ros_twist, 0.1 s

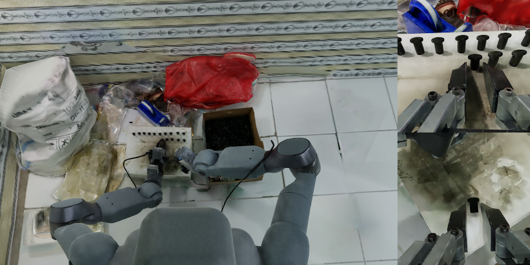R 405 53 114, 22 36 -91, 86 -52 1, 18. L 511 144 108, 90 -9 -42, -10 -100 0, 18. Camera 49 -18 1552, 33 0 -94, 0 -100 0

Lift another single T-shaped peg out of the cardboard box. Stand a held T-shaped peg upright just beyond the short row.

right_twist: {linear: {x: -0.016, y: -0.009, z: 0.063}, angular: {x: 0.00, y: 0.00, z: 0.00}}
right_gripper: {position: 0.018}
left_twist: {linear: {x: -0.052, y: 0.021, z: 0.043}, angular: {x: 0.02, y: 0.04, z: 0.05}}
left_gripper: {position: 0.018}
